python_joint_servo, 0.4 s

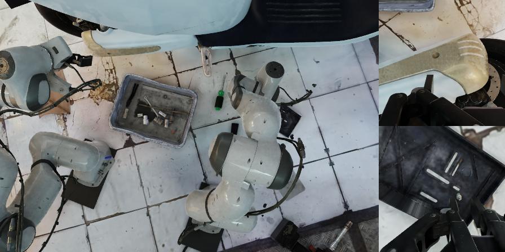R joints 5 19 -6 -131 4 149 -22, 528 -314 51, -2 1 -100, -29 96 1, 25. L joints 4 -63 8 -160 3 126 6, 348 367 394, 48 -1 -88, -3 100 -2, 88. Camera 118 -171 1338, 13 8 -99, 35 -94 -3
right.servo_j([0.086, 0.331, -0.101, -2.284, 0.078, 2.593, -0.388])
right.gripper.move(0.025)
left.servo_j([0.072, -1.100, 0.143, -2.790, 0.045, 2.195, 0.100])
left.gripper.move(0.088)

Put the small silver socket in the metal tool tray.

right.servo_j([0.080, 0.401, -0.092, -2.292, 0.088, 2.689, -0.396])
right.gripper.move(0.026)
